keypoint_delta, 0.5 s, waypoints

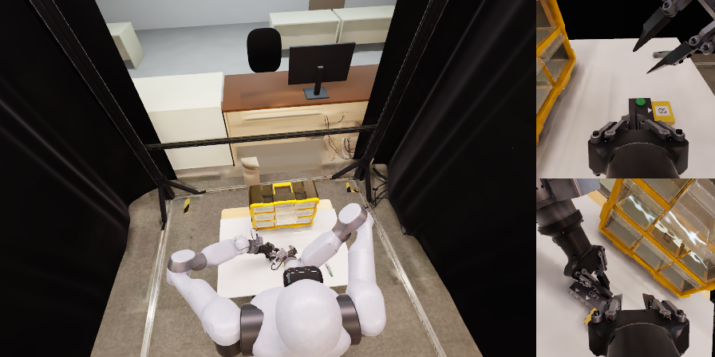R 72 1237 490, -4 74 67, 71 -45 54, 38. L 39 1338 505, 76 65 8, 11 -1 -99, 13. Camera 1383, -2 78 63, 100 3 0

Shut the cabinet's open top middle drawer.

R519483501498472531452471518 L500500500499500510502500488
